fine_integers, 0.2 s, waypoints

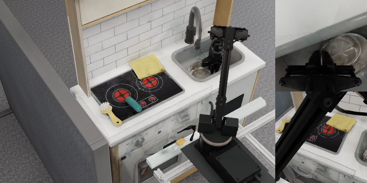R 296 -249 31, 0 1 -100, 33 94 1, 4. Camera -501 575 1108, 58 -36 -73, -53 -85 0
29649,-24889,3062,-5319,-30891,-192,449

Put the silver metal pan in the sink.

29528,-25089,2590,-5452,-30852,-149,1970
